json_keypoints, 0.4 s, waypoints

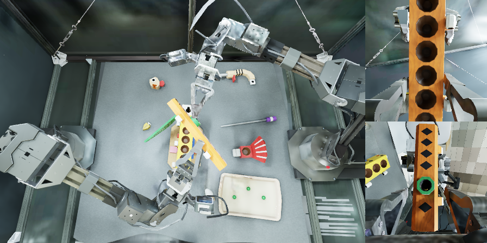R 40 1 332, -87 35 -35, -33 10 94, 59. L -30 -13 308, 75 -57 33, -32 13 94, 46. Camera -146 29 828, 32 1 -95, 1 -100 0
{"right": {"points": [144.9, -40.5, 373.2, 53.6, -2.5, 294.5, 27.0, 5.0, 368.9]}, "left": {"points": [-120.5, 55.7, 268.1, -40.8, -8.6, 338.8, -20.0, -17.2, 276.8]}}

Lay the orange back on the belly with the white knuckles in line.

{"right": {"points": [124.3, -32.2, 363.0, 33.5, 6.2, 284.0, 6.8, 14.2, 358.5]}, "left": {"points": [-120.8, 55.7, 268.2, -33.9, -11.5, 317.8, -27.4, -14.2, 298.2]}}
